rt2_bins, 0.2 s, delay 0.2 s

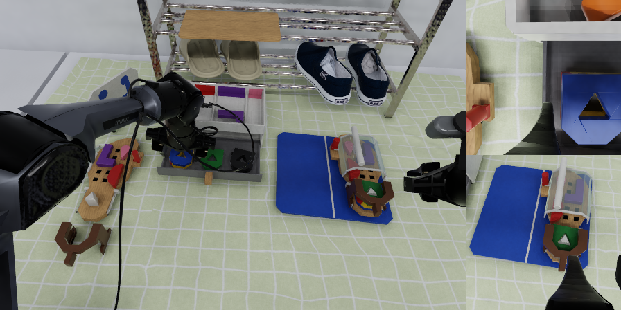R 270 -278 204, 65 6 -76, 9 -100 0, 31. L 425 147 43, 23 14 -96, -1 -99 -15, 67. Camera -20 18 579, 64 1 -77, 5 -100 2

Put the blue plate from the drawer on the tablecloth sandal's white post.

0 128 128 128 128 128 128 174 128 128 128 128 128 128 224
